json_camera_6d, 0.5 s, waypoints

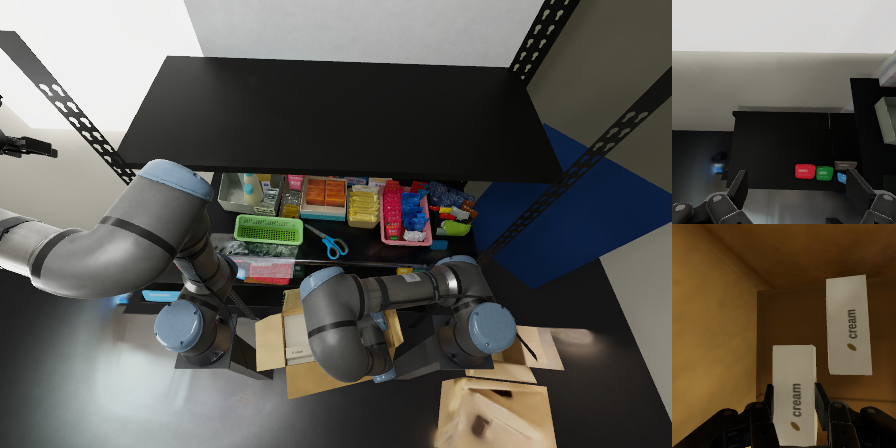R 72 440 1330, 19 24 95, 15 95 -27, 39. L -758 -178 786, -1 3 100, 100 1 1, 88. Camera 1015, 2 -51 -86
{"right": {"position": [0.072, 0.440, 1.330], "rotation": [0.971, -0.191, -0.143, 0.147, 0.951, -0.272], "gripper": 0.039}, "left": {"position": [-0.758, -0.178, 0.786], "rotation": [0.008, -0.999, 0.032, 1.000, 0.008, 0.013], "gripper": 0.088}}

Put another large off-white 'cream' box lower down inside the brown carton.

{"right": {"position": [0.073, 0.446, 1.340], "rotation": [0.970, -0.193, -0.145, 0.149, 0.951, -0.273], "gripper": 0.000}, "left": {"position": [-0.758, -0.178, 0.786], "rotation": [0.008, -0.999, 0.032, 1.000, 0.008, 0.013], "gripper": 0.088}}
